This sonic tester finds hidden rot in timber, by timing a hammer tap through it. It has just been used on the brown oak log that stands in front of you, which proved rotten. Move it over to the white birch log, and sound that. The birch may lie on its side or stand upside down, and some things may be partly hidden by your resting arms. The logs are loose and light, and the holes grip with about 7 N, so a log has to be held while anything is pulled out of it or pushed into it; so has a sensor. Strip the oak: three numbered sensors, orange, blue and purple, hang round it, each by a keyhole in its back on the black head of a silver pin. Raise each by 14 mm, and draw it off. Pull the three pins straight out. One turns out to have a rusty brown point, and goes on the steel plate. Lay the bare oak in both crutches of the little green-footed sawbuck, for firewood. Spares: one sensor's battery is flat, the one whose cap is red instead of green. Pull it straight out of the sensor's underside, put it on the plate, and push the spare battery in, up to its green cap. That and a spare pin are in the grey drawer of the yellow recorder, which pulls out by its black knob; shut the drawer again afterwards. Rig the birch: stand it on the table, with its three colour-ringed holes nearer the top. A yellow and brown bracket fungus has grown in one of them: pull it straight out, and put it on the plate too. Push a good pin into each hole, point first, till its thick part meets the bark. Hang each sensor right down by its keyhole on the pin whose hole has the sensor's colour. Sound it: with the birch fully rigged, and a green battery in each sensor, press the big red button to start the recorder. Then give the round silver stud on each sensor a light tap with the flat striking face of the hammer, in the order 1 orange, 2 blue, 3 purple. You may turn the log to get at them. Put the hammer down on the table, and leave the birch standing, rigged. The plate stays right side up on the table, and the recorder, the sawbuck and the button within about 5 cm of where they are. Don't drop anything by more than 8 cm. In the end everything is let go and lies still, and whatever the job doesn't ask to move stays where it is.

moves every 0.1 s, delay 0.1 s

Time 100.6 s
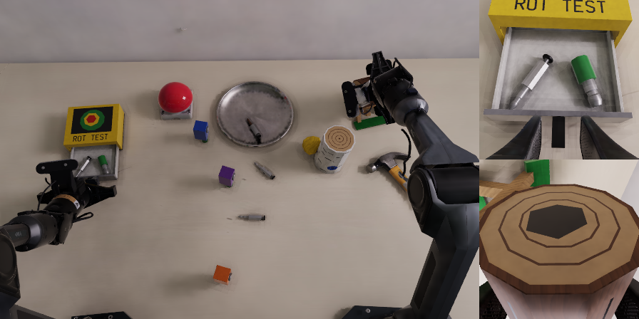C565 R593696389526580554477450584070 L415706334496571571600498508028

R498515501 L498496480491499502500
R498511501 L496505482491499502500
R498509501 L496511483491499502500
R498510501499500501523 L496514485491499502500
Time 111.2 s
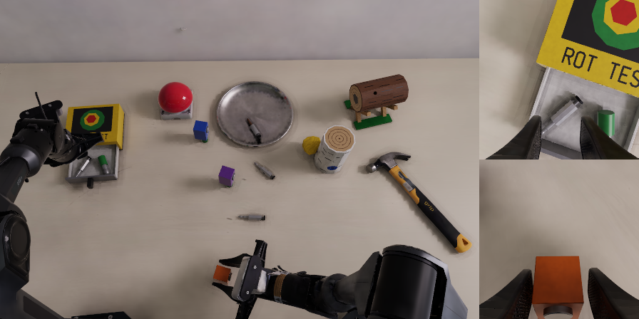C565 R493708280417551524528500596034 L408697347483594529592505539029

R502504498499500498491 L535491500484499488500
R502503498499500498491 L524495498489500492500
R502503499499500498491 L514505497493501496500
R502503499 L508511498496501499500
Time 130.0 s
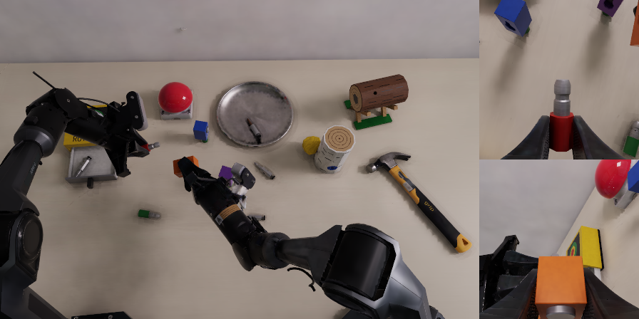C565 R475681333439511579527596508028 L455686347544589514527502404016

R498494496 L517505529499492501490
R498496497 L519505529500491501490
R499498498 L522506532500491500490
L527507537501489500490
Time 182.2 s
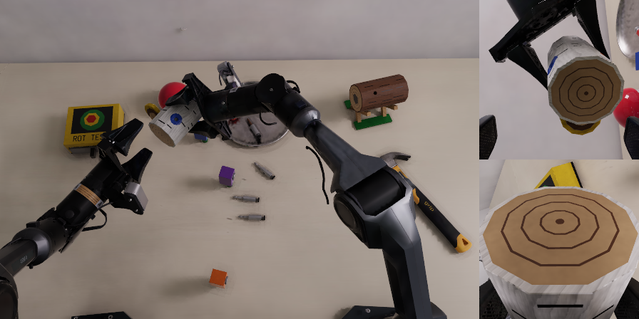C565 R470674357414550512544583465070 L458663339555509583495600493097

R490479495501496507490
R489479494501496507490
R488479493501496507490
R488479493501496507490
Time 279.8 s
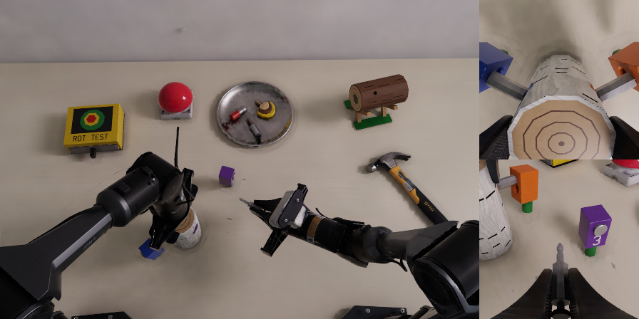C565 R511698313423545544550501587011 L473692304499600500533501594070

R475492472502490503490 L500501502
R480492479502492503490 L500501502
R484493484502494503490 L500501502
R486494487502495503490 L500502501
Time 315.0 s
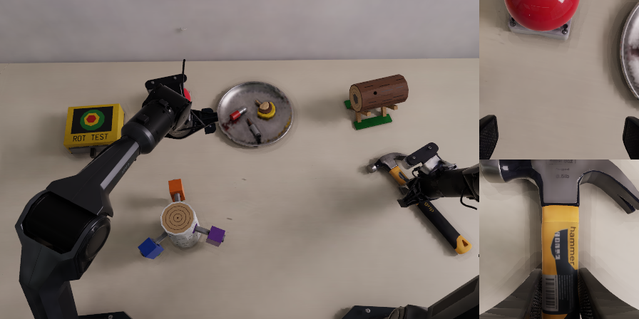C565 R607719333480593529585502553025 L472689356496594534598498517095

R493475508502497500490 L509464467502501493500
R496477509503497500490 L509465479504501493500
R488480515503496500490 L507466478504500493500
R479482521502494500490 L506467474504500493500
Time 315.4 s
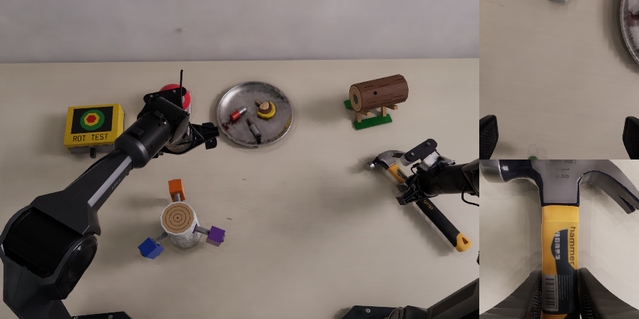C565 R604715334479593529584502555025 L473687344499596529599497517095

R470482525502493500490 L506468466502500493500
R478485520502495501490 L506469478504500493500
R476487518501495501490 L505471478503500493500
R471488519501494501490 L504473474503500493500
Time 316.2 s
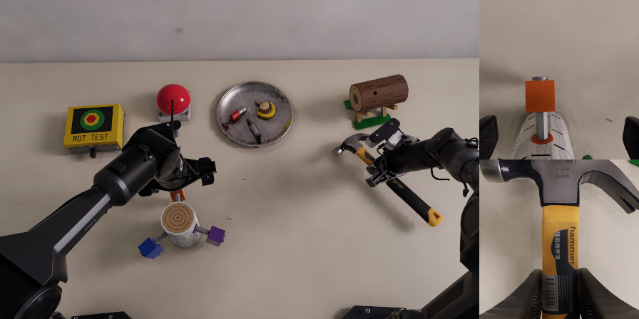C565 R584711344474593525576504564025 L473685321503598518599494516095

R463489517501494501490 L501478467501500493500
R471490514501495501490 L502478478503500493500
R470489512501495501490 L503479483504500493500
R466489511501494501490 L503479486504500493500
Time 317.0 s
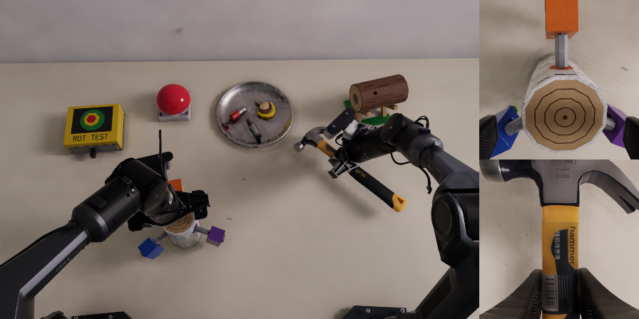C565 R562710348470593521569506572025 L471685304505599510598493516095

R460488507501494501490 L506479506507499494500
R468488507502495501490 L506479507507500494500
R468488504502495501490 L506479507507500494500
R465488503501495501490 L506479508507500495500
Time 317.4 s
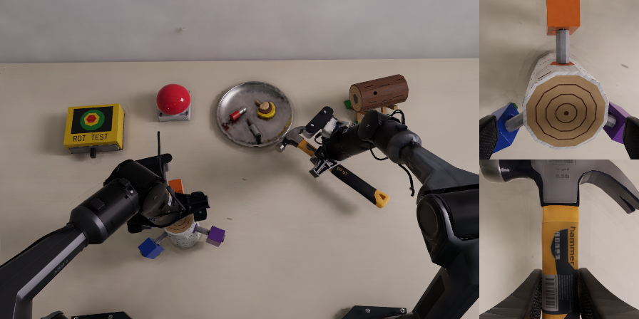C565 R550709348469593519564507576025 L472684303507599510598492516095

R460488503501495501490 L505483508506499496500
R468489503501495501490 L504488506505500497500
R472489502502496501490 L502493504503500498500
R474489501502496501490 L501497503
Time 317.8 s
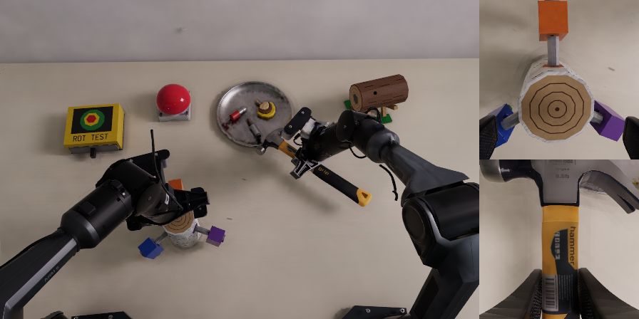C565 R538708346467593516560508579025 L472680305510598515598488516095

R476488502502497501490 L500499502
R477488502502497501490
R481488503502497501490
R485489504502497501490
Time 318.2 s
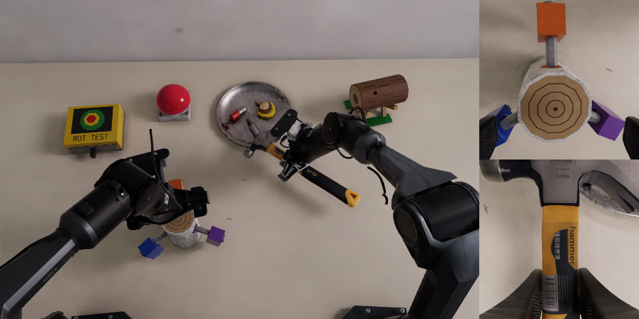C565 R532708345467593515559508581025 L473680305510598515598488516095

R489489504502498501490
R490489504
R490489504502498501490
R490489504502498501490
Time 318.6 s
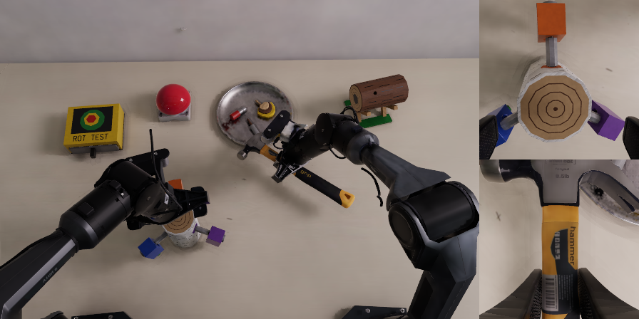C565 R529708344467593514558509581025 L473680305510598515598488516095

R490489504502498501490
R491489505502498501490
R494489505503498501490
R497490506503498501490
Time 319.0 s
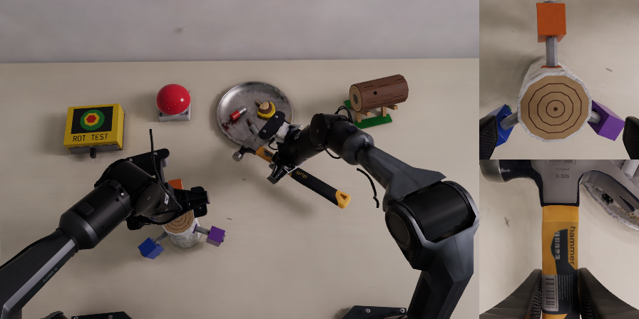C565 R526707343466593513557509582025 L473680305510598515598488516095

R498490506503499501490
R498490506
R498490506
R498490506
R499492505
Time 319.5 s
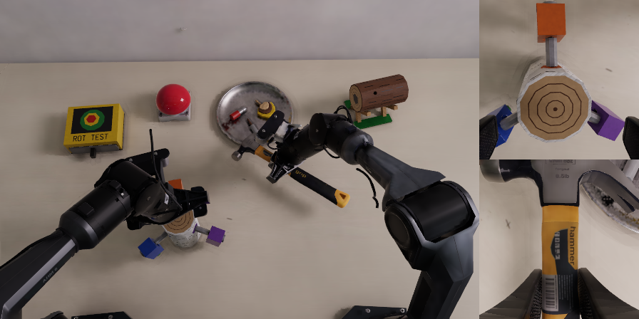C565 R526707344466593514557509582025 L473680305510598515598487516095

R499494502
R500496501
R500497500
R500498500
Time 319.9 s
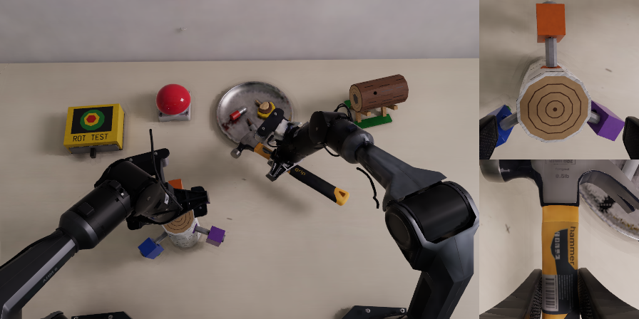C565 R526705345466593515556508582025 L473680305510598515598487516095

hold
hold
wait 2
R493499490 L500508500497500502500
R485498479 L500516501495500504500
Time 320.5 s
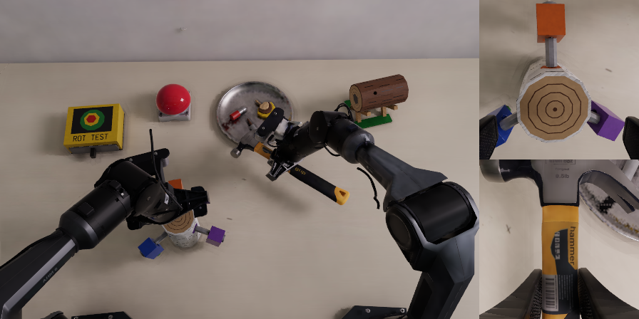C565 R525705345465593515556508582025 L473680305510598515598487516095

R485499477 L500526501491500507500
R488501482 L500532501489500509500
R494502492 L499528500491500508500
R499502499500503500490 L499522499492500506500
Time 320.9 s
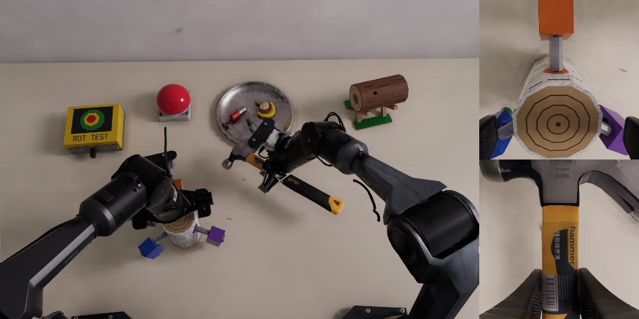C565 R520704337465593513554508584025 L473689305503600505598496517095

R501502502 L498512499495500504500
R501502502 L499506499497501503500
R501502502 L499502499499501502460
R500502502 L500502499499501501460
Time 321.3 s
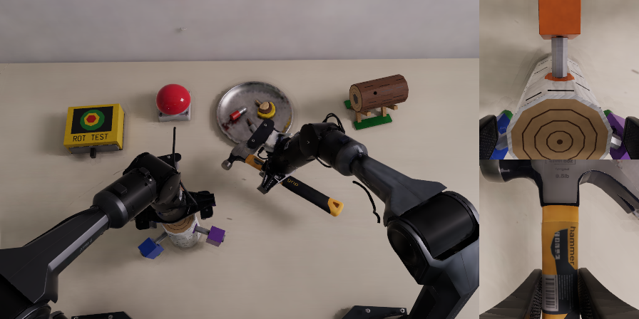C565 R520704337466593513555508583025 L473691305501600503598498517081

R500502502 L499502499499500501469
R501502501 L499502498499500501480
R501502500 L499502498499500501480
L499502499499500501480
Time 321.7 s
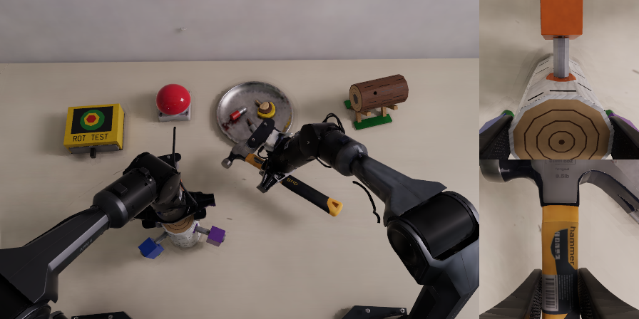C565 R521704338466593514556508583025 L473691305501600502599499517070

hold
hold
L500495500
L500489500
L500488499
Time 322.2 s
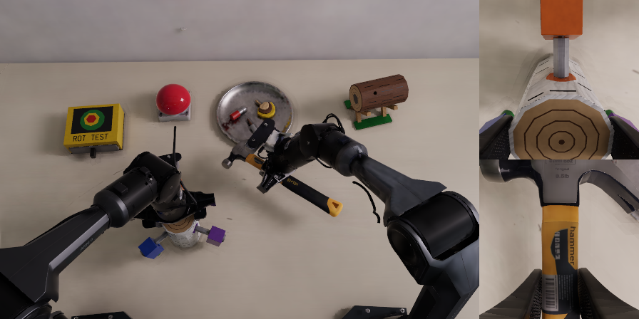C565 R521704338466593514556508583025 L473691306500600502599499517070

L499487499
L501488500501506499490
L502488502502511499490
L502489503503529499490
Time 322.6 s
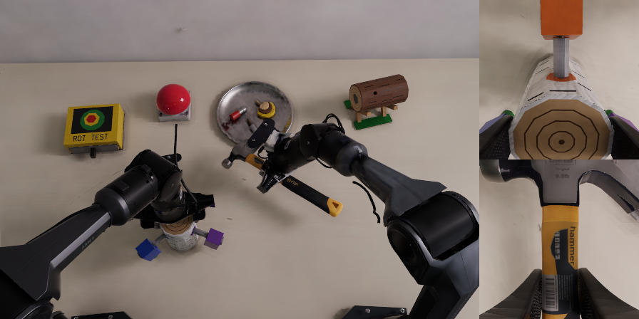C565 R521704338466593514556508583025 L472691304499600499599502515070

L503489503503544499490
L503490503503553499490
L503490503503554498490
L502490503502540498490
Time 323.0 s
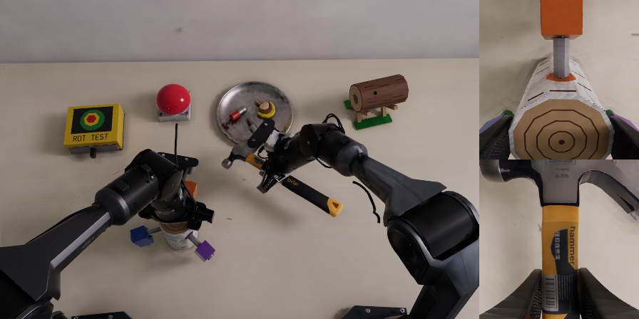C565 R521704338466593514556508583025 L472691305499600500592501462070

L502490503502525498490
L502490503502511498490
L502490503502504498490
R498500498 L503490503502501498490
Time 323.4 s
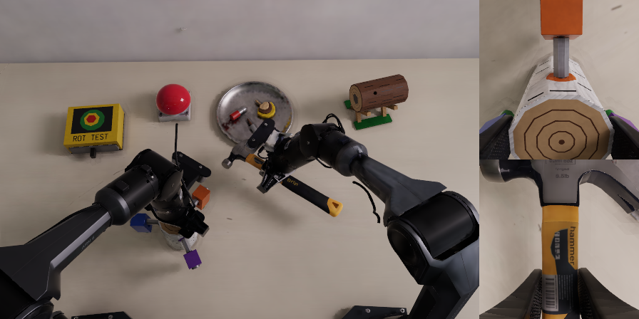C565 R521704338466593514556508583025 L472691305499600499581500442070

R497500496 L503490503502500498490
R494499491 L502492503503500498490
R491498488 L502495502502500498490
R490497488 L501497502
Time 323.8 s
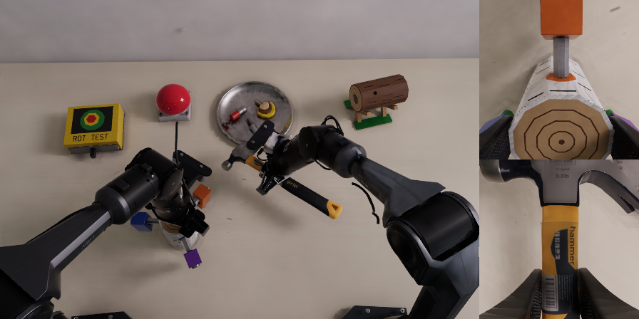C565 R520705335467593513556508582025 L472690306499600499581500442070

R491494491 L501498502
R494494494 L501501502
R495494496 L501504501
R496495496 L501506501
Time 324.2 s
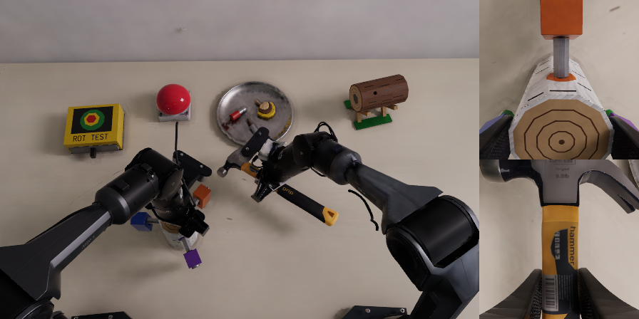C565 R518705332467593513556508582025 L472690306499600499581500442070

R496494496 L501508501
R496494497 L501507502
R497495499 L501506501
R498495500 L501506501
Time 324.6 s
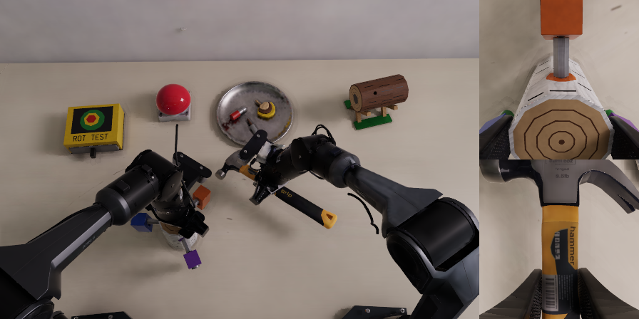C565 R517705331467593513556508582025 L472691305499600500581500441070

R499495501 L501506501
R499495501 L501506501
R499495501 L501506501
R499496500 L502505502
R499497500 L502505502
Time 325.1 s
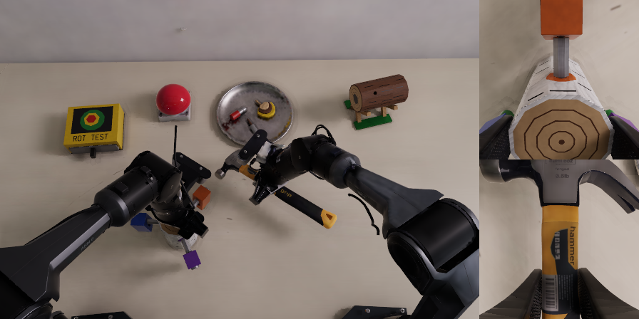C565 R517704331466593514556508582025 L472691305500600500581500441070

L502505502
L502505502
L502505502
L502505502
L502505502
L502505502
R492500489 L502505502
R484499478499499501490 L502505502
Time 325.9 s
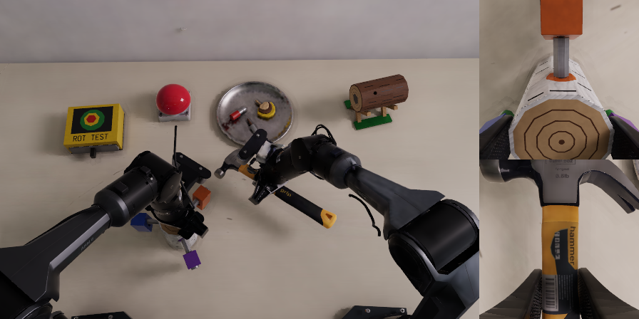C565 R516704331466593515556508582025 L472691305500600500581500441070

R478499471497498501490 L502505502
R476499469496498502490 L502505502
R492500491497499501490 L502505502
R509501511 L502505502
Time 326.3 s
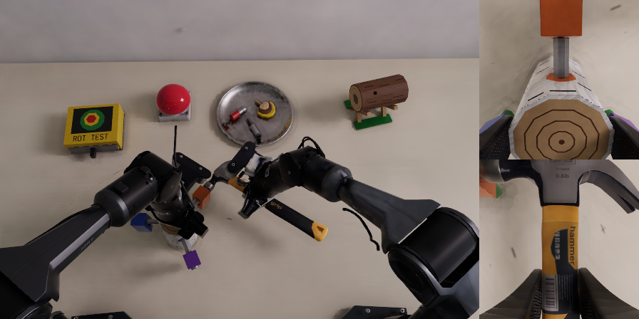C565 R510703323465593513556510582025 L472691305500600500581500441070

R517502524 L502502502
R521504533 L502499502
R520505531 L502497502
R509504532498494500490 L502493502
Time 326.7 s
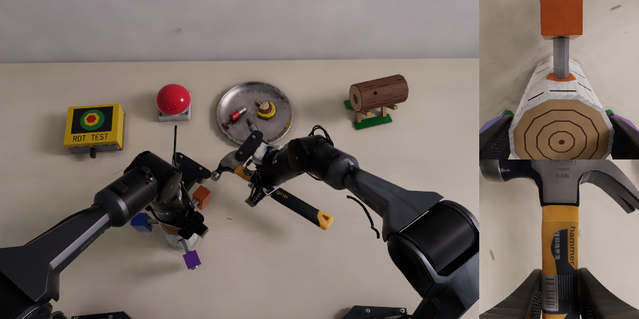C565 R515703331464593513555509583025 L472691305500600500581500441070

R499502534497489500490 L501489502
R494501529497488500490 L501487501
R491500529498486500490 L501488501
R488501529497484500490 L501489501501501499490
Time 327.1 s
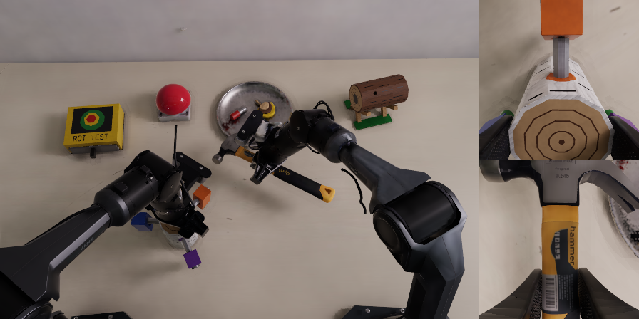C565 R515703343463592510547509588025 L472691306500600501581500441070

R490502522497486500490 L501489501
R495503514497489499490 L501490500501514500490
R498503508497492499490 L500490500501527500490
R500503504497494499490 L500490500501544500490
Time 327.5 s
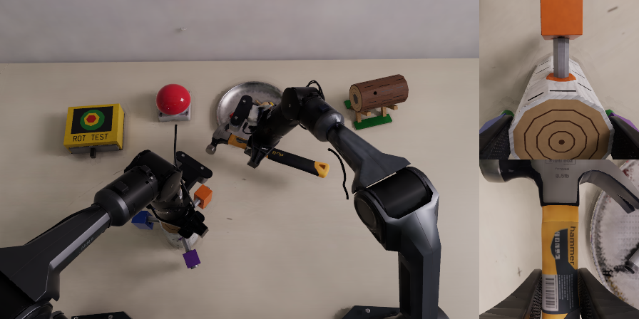C565 R511703352462592505535509593025 L473691306500600501576500435070

R501503500497496500490 L500490500501555501490
R503503498498498500490 L500490500501561501490
R503502498 L500490500501563501490
R502502498 L500490501501563501490
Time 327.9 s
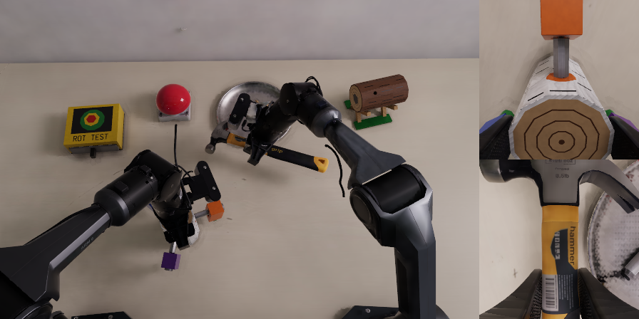C565 R511703353462593504531509594025 L474691306501600501518500402070

R502503497497499500490 L500490501501563501490
R502502498 L499490500501563501490
R501501498 L499490500501563502490
L499491500501551502490
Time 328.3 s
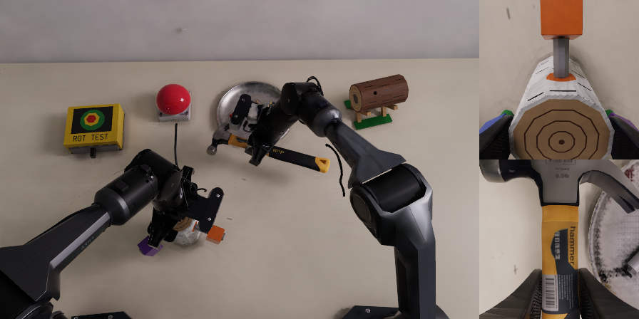C565 R512704352463593502531511595025 L475690306502600500456501410070

L499491500500539501490
L498491499500522501490
L498491499500511501490
R499500500 L499491499500503501490
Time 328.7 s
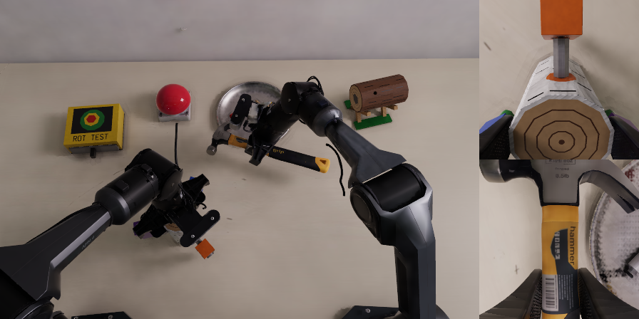C565 R511704352462593501531511594025 L475690306502600499423501436070

R499500499 L499491499
R497500492 L498491499
R494500486 L498492499
R495500486 L499494499
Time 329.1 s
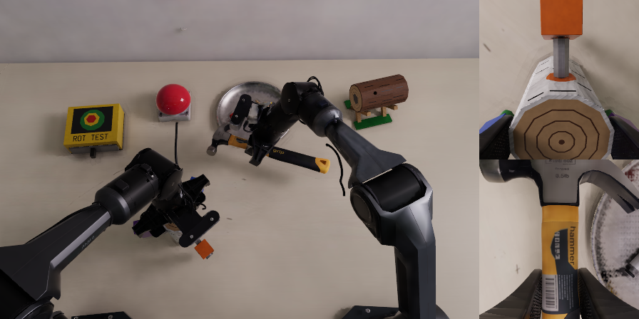C565 R512704350463593500531513594025 L475690306501600499423500436070

R493496488 L499498499
R492494490 L500501500
R493494491 L500503500
R494495492 L500505500
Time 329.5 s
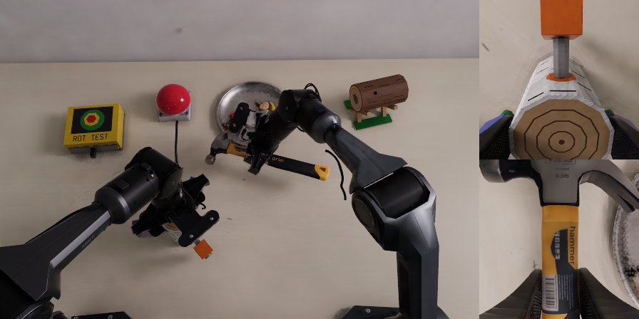C565 R510704346463593499530513595025 L475690306501600499423500436070

R494496492 L500506500
R495496494 L499506500
R495496494 L500508500
R495496494 L500510500
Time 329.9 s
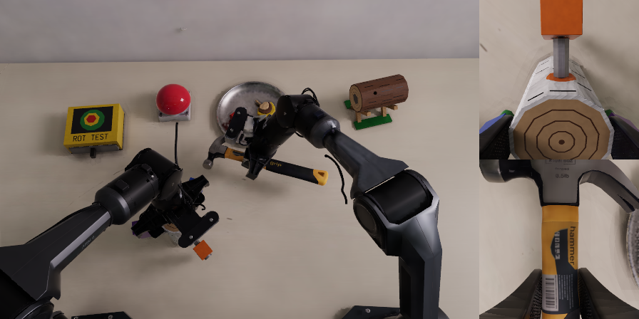C565 R509704343463593499530513595025 L474690306501600499423500436070

R496496496 L500509500
R497496499 L500506500
R498496501 L500506500
R498497501 L500506500
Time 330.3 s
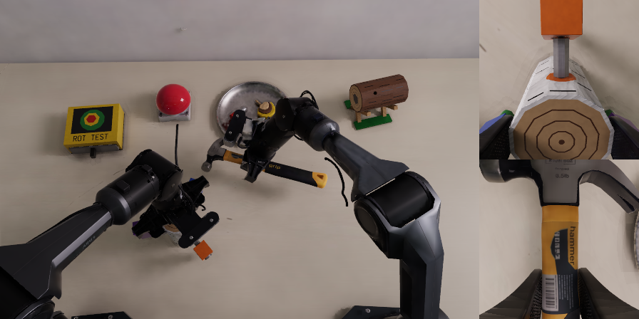C565 R509704342463593499530513595025 L474691306501600499423500436070

R498497501 L500506500
R498496501 L500506500
R498497501 L500505500
R499498500 L499505500
L499505500
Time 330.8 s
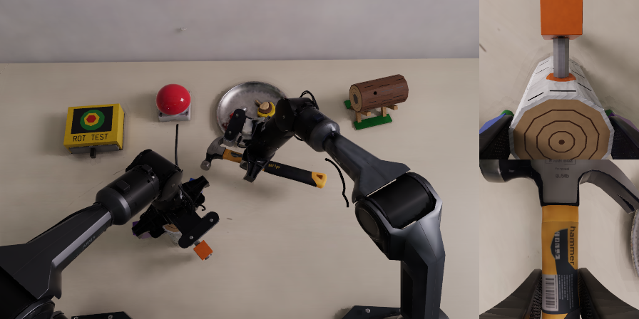C565 R508703342463593501531511595025 L474691306501600499423500436070

L500505500
L500505500
L500505500
L500505500
L500505500
R495499489 L500505500
R489498478 L500505500
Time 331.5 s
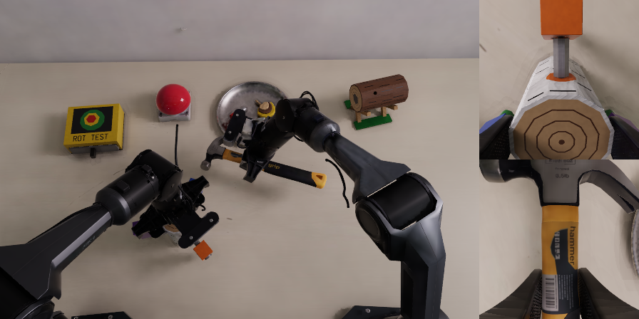C565 R508703342463593501531511594025 L474691306501600499423500436070

R485498471 L500505500
R484497469500498500490 L500505500
R494499493 L500505500
R504501516 L500505500
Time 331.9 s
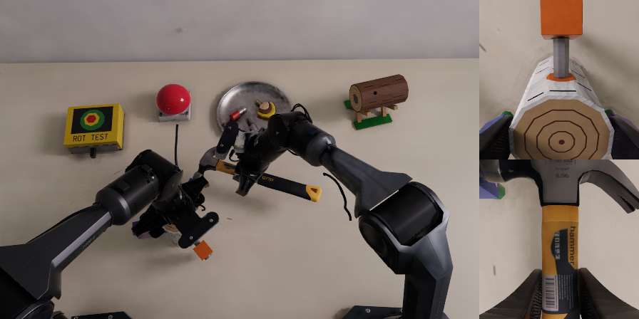C565 R504702334462593502532511594025 L474691306501600499423500436070

R511503529 L500501500
R517505537499499499490 L500498500
R517507531 L500497500
R520506516498505498490 L500492500
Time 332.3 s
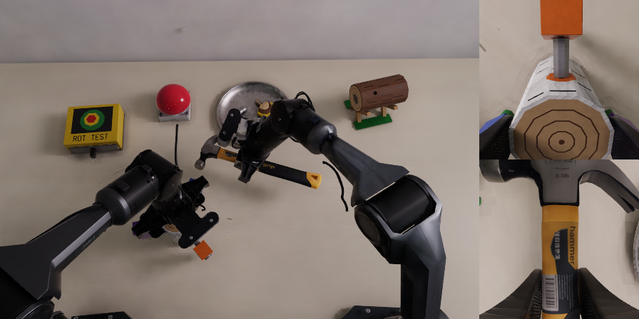C565 R507701345461592504532510594025 L474691306501600499423500436070

R523505502497510498490 L499487500
R528506487497516498490 L500487500
R532504478498521499490 L500488501500498500490
R533503475500522499490 L500489500500487500490
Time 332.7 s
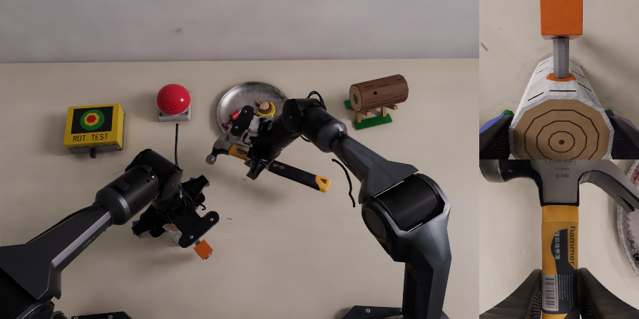C565 R514703341463593505545513588025 L475691306501600500423500436070

R533504474501522500490 L500490499499476499490
R526504482501517500490 L500490499499476499490
R526505481501515499490 L500490499499467499490
R527506479501516500490 L500490499499458499490
